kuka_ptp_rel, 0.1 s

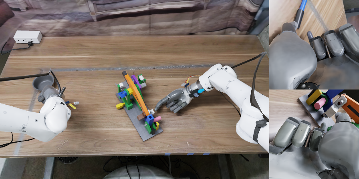R joints 6 -26 -90 -31 52 -19 71, 501 -87 62, -60 80 -2, -15 -8 99, 32, tips -44 -140 236, -41 -183 236, -14 -141 137, 7 -140 130, 21 -146 122. L joints -39 49 149 -114 24 67 -24, 512 406 47, -15 72 -68, 98 20 0, 34, tips -61 148 220, -61 192 220, -25 149 131, -6 151 126, 10 156 118. Camera 37 28 877, 57 -1 -82, -3 -100 0

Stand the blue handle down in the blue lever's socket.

R: PTP_REL {A1 0.02, A2 0.19, A3 -0.01, A4 0.40, A5 -0.07, A6 0.13, A7 0.21}
R: GRIP(34.0)
L: PTP_REL {A1 0.44, A2 0.54, A3 -0.57, A4 0.01, A5 1.82, A6 -0.23, A7 -1.18}
L: GRIP(36.2)
